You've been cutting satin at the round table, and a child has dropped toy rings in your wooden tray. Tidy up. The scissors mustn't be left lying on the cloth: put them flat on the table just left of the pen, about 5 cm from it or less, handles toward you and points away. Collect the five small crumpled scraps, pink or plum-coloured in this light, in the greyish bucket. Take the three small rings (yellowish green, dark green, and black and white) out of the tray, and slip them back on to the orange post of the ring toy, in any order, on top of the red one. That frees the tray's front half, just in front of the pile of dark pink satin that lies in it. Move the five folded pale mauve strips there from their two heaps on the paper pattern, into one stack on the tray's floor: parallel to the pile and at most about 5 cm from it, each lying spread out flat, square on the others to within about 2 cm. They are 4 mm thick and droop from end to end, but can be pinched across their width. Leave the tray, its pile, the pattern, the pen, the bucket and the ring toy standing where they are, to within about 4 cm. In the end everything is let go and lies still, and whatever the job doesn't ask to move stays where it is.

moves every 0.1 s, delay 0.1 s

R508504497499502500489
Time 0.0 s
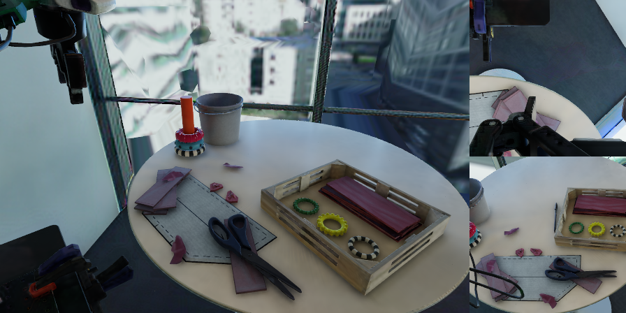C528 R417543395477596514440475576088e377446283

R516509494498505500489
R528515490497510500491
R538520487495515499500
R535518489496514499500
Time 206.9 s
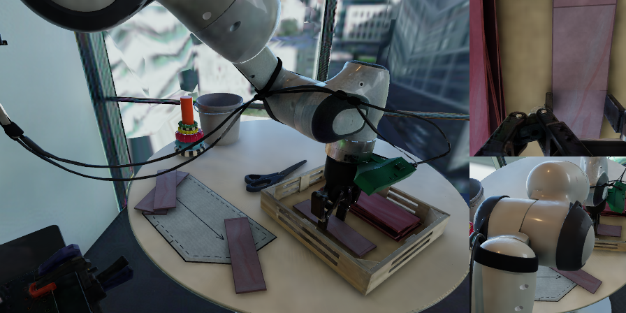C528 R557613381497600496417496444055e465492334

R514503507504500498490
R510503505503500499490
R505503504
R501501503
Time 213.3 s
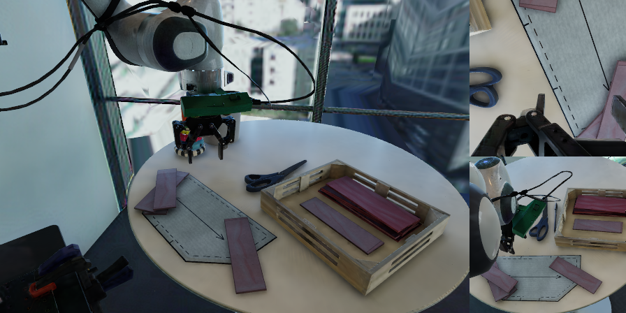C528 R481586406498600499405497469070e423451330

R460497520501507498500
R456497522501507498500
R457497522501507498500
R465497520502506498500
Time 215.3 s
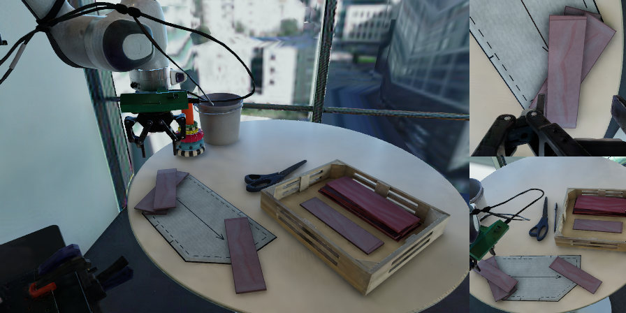C528 R453587414498600499402498479070e414449330

R500497509
R501498507
R502499505
R503500503
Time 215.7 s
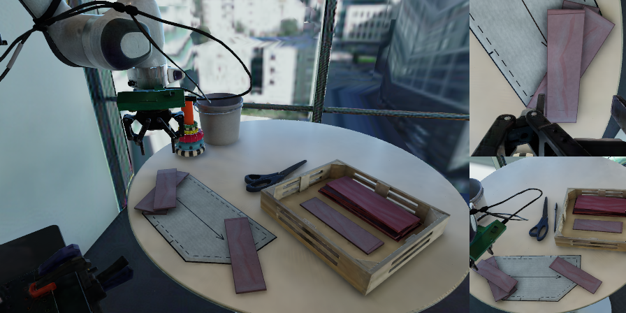C528 R452586415499600500402499481070e414448330

R503500503
R502501502
R501501501
R501502500
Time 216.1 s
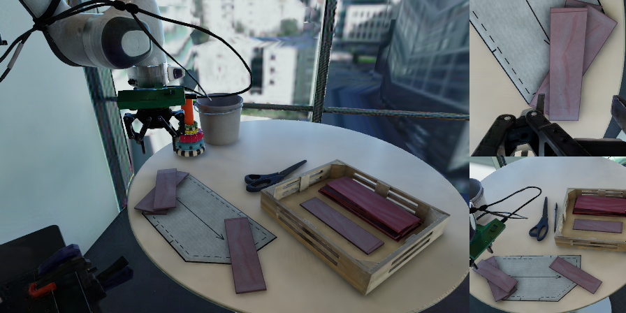C528 R452586416500600500402500480070e414449330

R500502500
R500502500
R500502500
hold
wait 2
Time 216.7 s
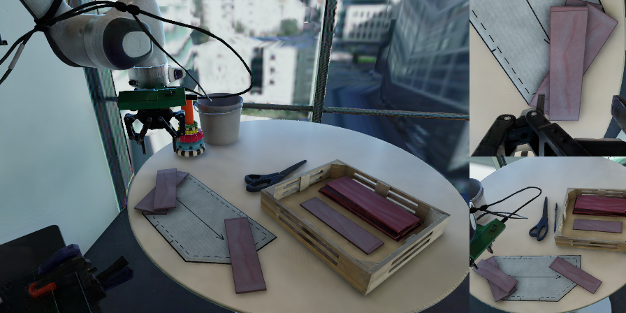C528 R452586416500600500402500480070e414449331

hold
hold
hold
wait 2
R501507498
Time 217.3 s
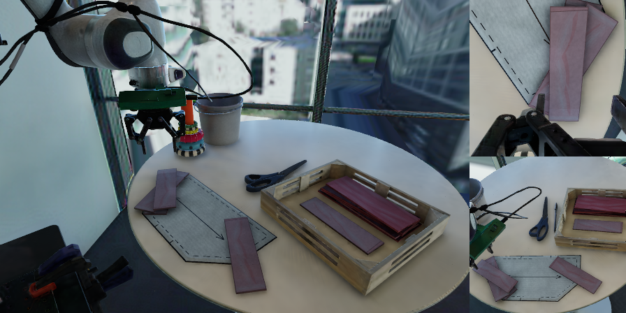C528 R452586416499600500402499480070e415449331

R502515497
R502530496
R502542497
R503540500
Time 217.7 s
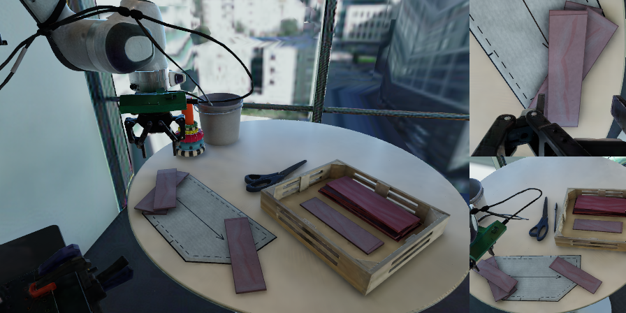C528 R452591415499600498402498480070e417451333

R502541501
R502536502503501499500
R502532503503501498500
R501527504503501498500
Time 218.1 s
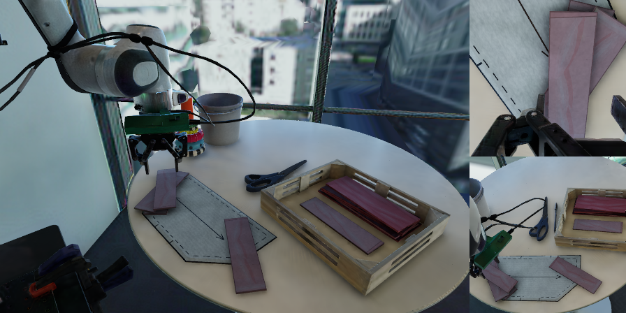C528 R453602414498600497402498480070e421454339

R501522505503501498500
R500515506503500499500
R501512506503500499500
R502510506503500499500
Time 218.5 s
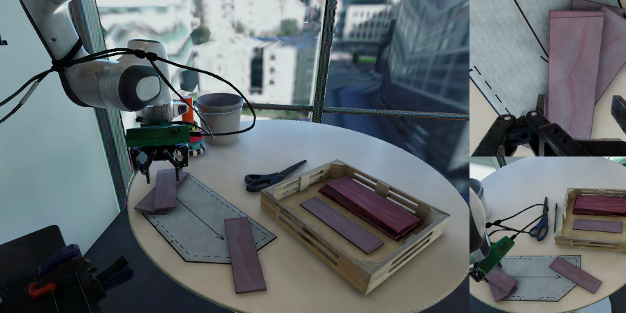C528 R452608414498600497402498480070e424457342

R502511505503500498500
R502512505503500498500
R501513505503501498500
R501512505503501499500
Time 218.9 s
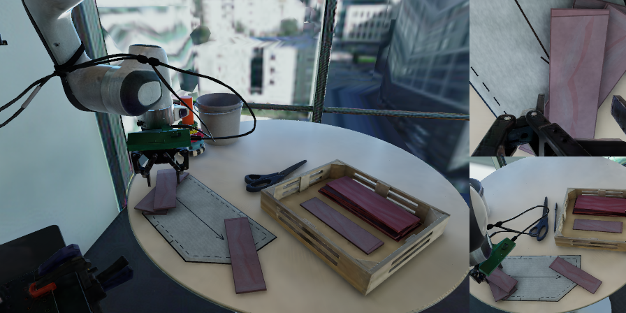C528 R453610414499600498402498480070e425458343

R501508505
R502505505
R502503505503500498500
R502502505503500498500
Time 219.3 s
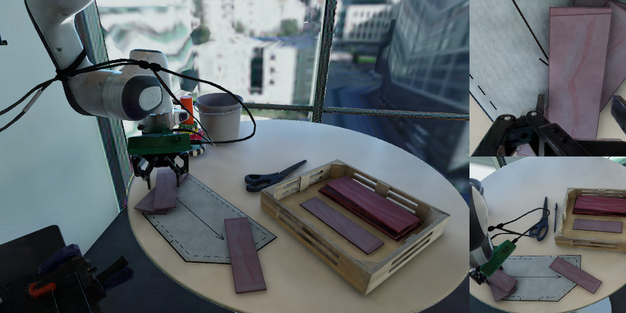C528 R453612414498600498402498480070e426460344

R502502505502500498500
R500502503
R500501501
hold
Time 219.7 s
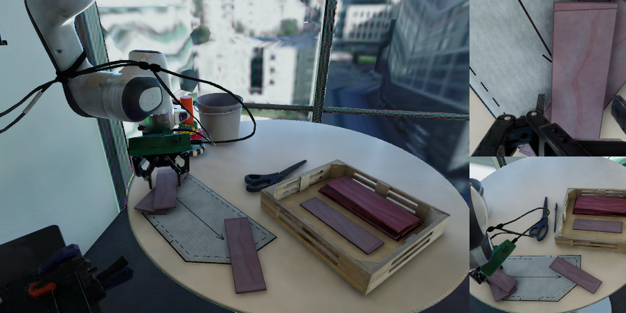C528 R453612415500600499402500480070e425460345

hold
hold
hold
hold
R499500499500500500469
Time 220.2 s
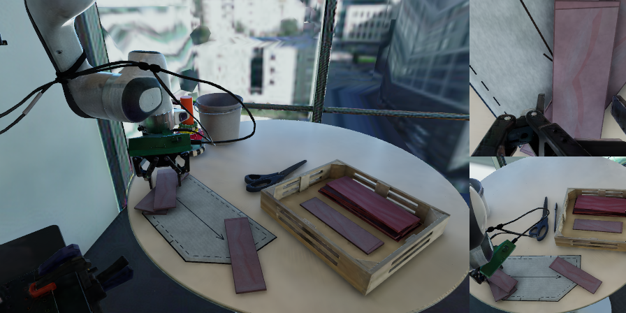C528 R453612415500600500402500480070e425460345

R499500499500500500469
R499500499500500500472
R499500499500500500482
R499500499500500500484
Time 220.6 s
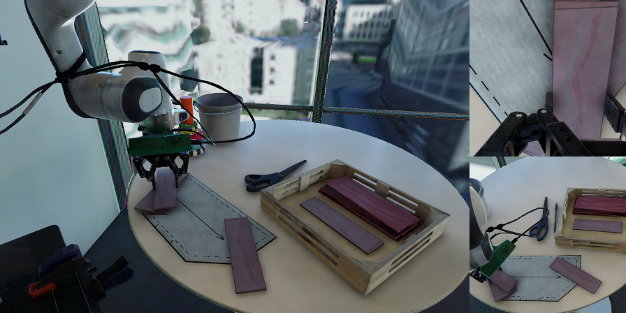C528 R453612415500600500402500480055e425460345

R499500499500500500484
R499500499500500500484
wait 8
R499490499
R499480499
R499459499
R499439499
R505423496499499501490
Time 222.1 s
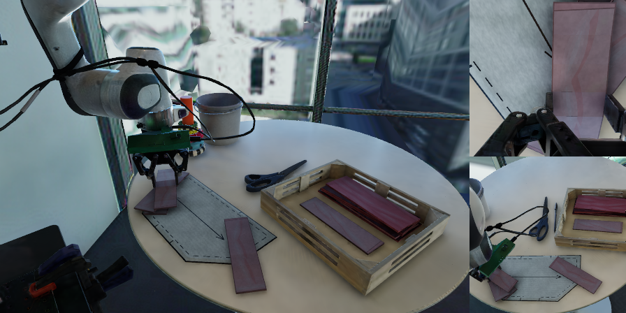C528 R453607416501600500402501480055e422457341

R511414492
R526418485499495502490
R538425480499493502490
R543443479499492503490
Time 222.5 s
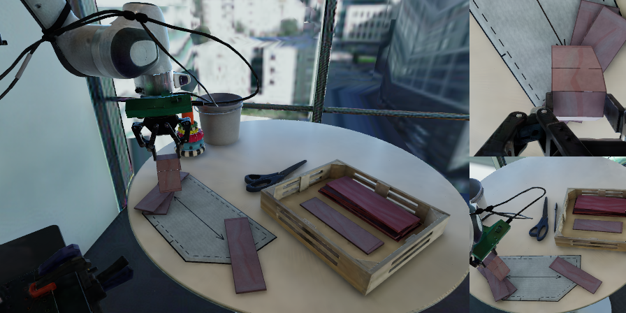C528 R460585414503600500402503479055e416449331

R543458482499492504490
R542469486500492504490
R530479492500493504490
R532482493500493504490
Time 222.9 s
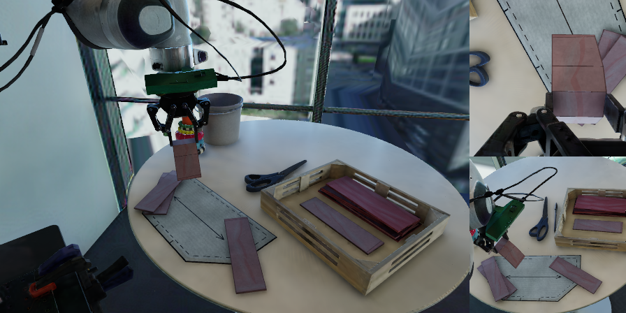C528 R473575408504600500403504474055e414447324

R534482493500493504490
R540481492500493504490
R534484495500494505490
R536486495500494505490
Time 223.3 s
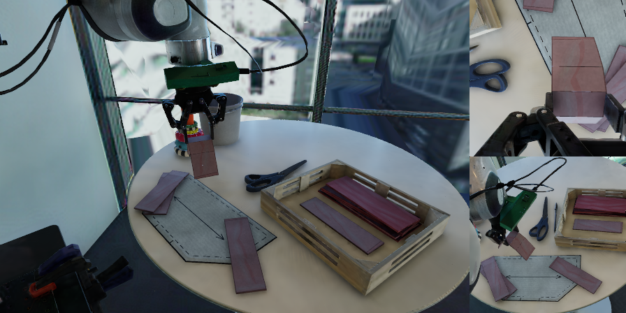C528 R483571404504600500404504471055e415447323

R538489495500494505490
R544490494500493505490
R537492497500494505490
R539493496500494505490
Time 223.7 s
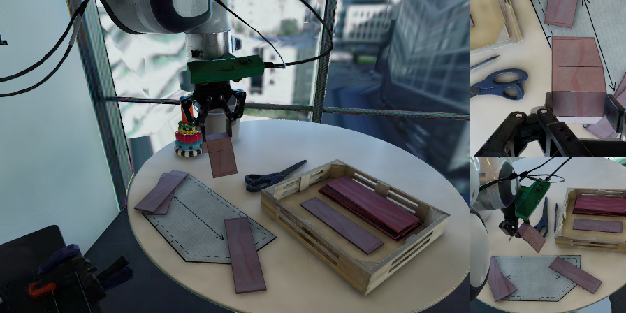C528 R494568400504600500405504468055e419448323

R541494496500493505490
R545494495500493505490
R538494497501494505490
R540495496501493504490
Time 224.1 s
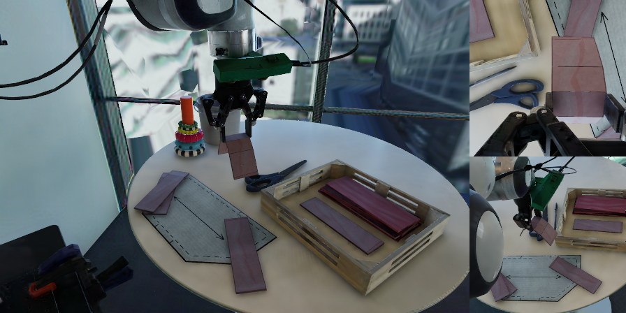C528 R505568397504600499407503464055e423449324

R542496495501493504490
R547496494501492504490
R539496496500494505490
R541498495500494505490
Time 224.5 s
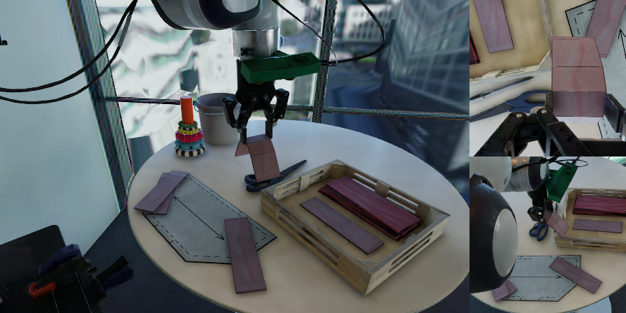C528 R516567394504600499408503461055e429452326

R543499495501493505490
R548500494501492504490
R540500495501493504490
R542502495501493504490
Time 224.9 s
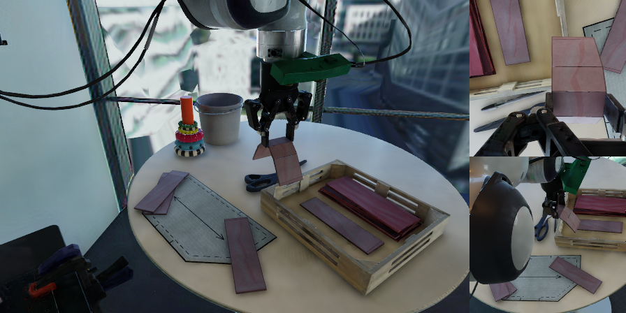C528 R527568391503600499409503458055e435455327

R543504495501493504490
R548505493501492504490
R541504495501493504490
R542509494501493504490
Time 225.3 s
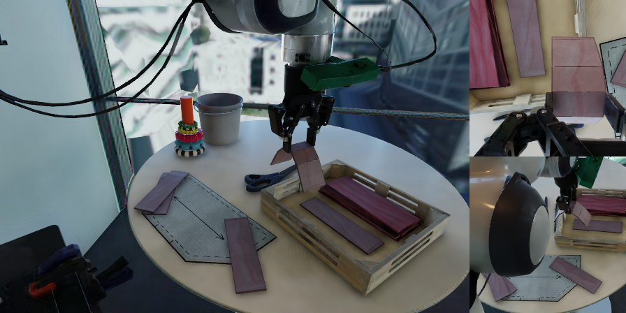C528 R538569387503600499411502454055e441460328

R542513494501493504490
R546516493501493504490
R538513495501493504490
R537520495501493504490
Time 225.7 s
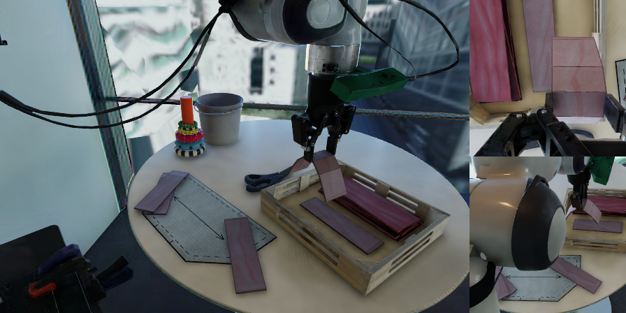C528 R548574385503600499413502451055e448466329

R534526496501493503490
R535532495501493503490
R529526497501494503490
R524531498501494502490
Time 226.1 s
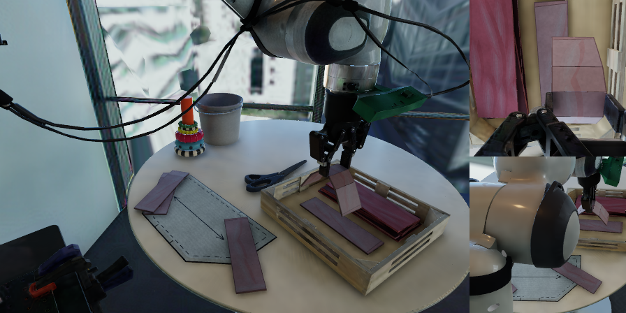C528 R555582383501600499414500449055e455473330

R520535500502494502490
R517536501502495501490
R516541502502495501490
R514541502502496500490
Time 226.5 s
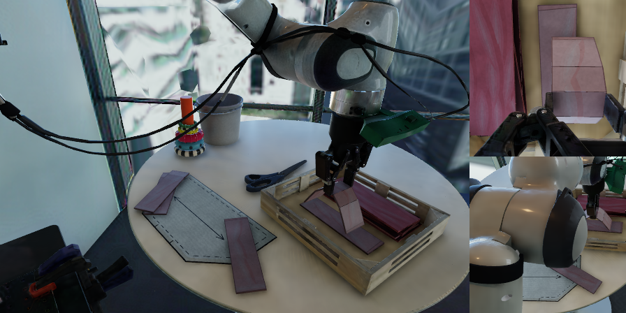C528 R557593382500600498415499447055e459480332

R514535502502496500490
R513531502502497500490
R513525502502497500490
R513520502502497500490
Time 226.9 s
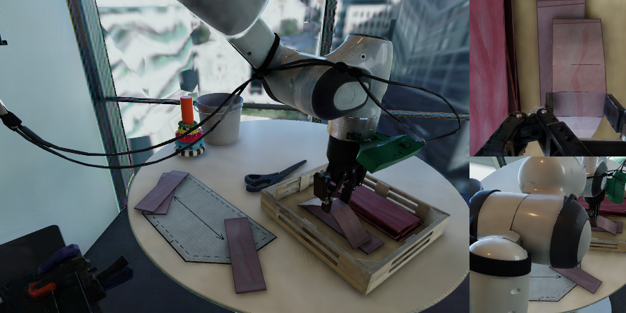C528 R557604382500600498416498447055e462485333

R513516502502497500490
R512510502502497500490
R512509502502497500490
R512508502502497500490
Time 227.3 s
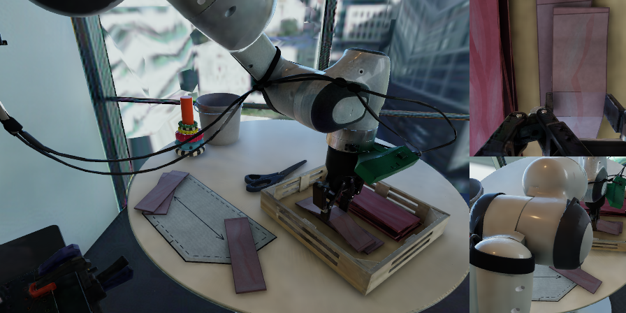C528 R558609382499600498416498446055e464488333

R512509502502497500490
R512510502502497500490
R511510502502497499490
R511509502502497499490
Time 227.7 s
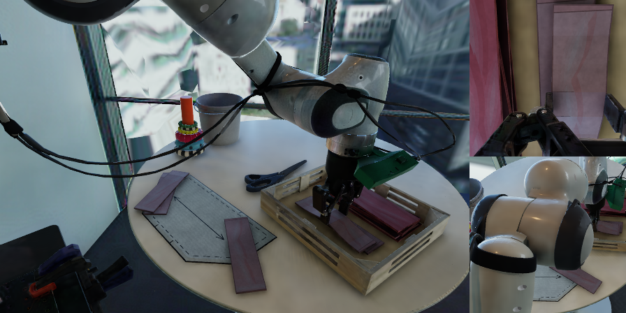C528 R558611382499600498416498446055e464490334

R511506501502497500490
R510503501502497500490
R511501501502497500490
R511500501502497500490
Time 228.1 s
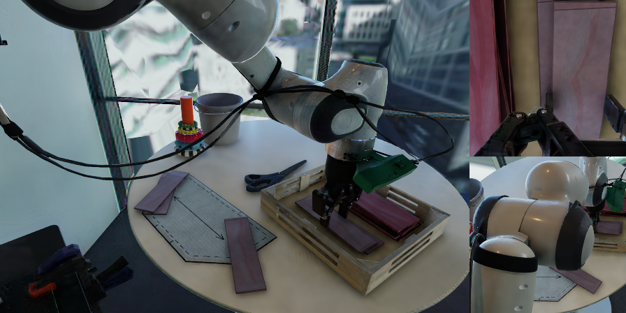C528 R558613382500600498416498446055e465491334

R511500501502497500490
R510500501502497500490
R508500501502498500490
R505501501
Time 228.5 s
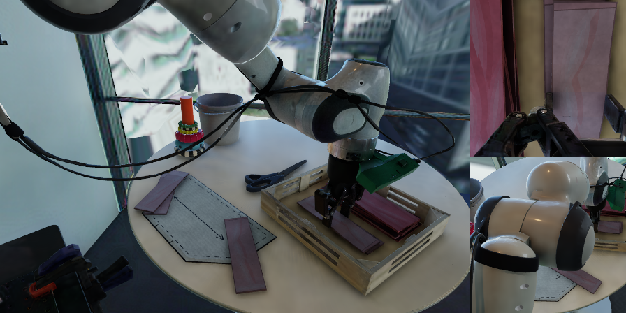C528 R560612382501600498417500445055e465492334

R502501502
R499500503
R497499503
R496498503
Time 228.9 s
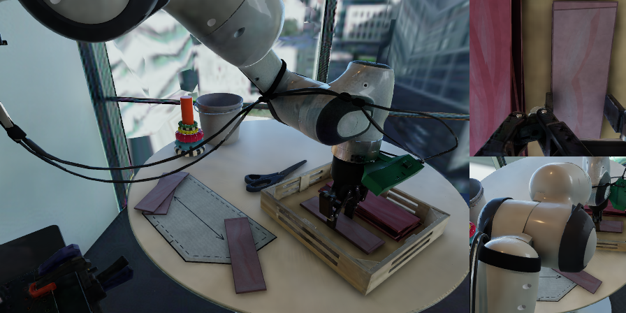C528 R561613382501600499417500444055e466493334

R496498502
R497498500
R497499499
R498499498
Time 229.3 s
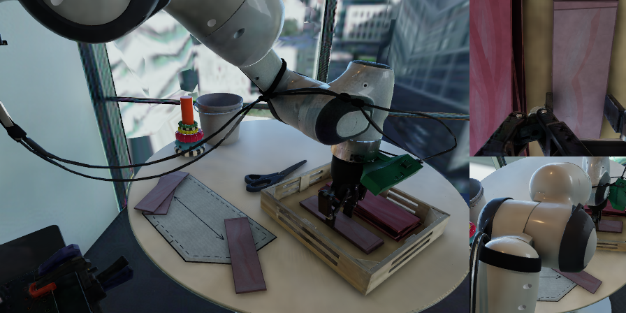C528 R561613383500600500417500444055e466493333

R498498499
R498498499
R499498500
R499498500
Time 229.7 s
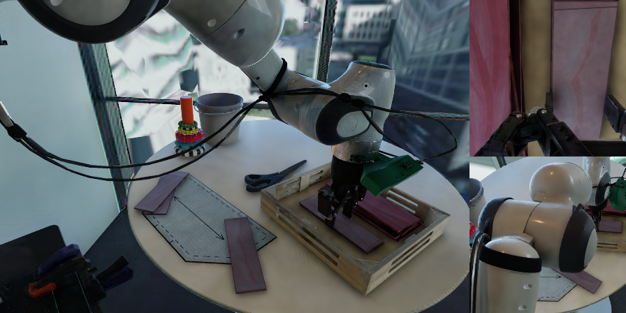C528 R561613383500600500417500444055e466493333

R499498500
hold
hold
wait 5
R499501499500500500515
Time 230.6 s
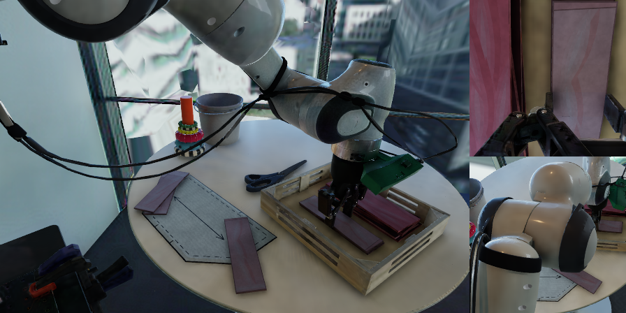C528 R561612383500600500417500444055e466493333

R499501499500500500515
R499501499500500500515
R499501499500500500506
hold
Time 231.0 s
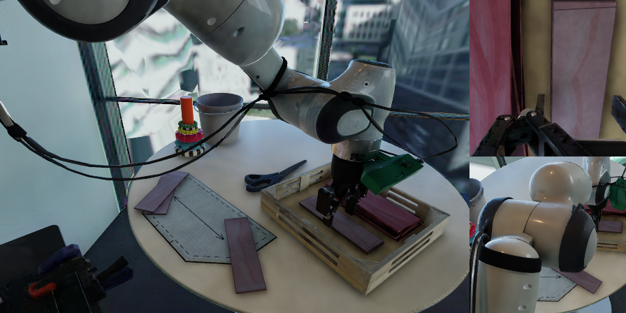C528 R561612383500600500417500444070e466493333

hold
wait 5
R500489500
R500479500
R495462501500502500500
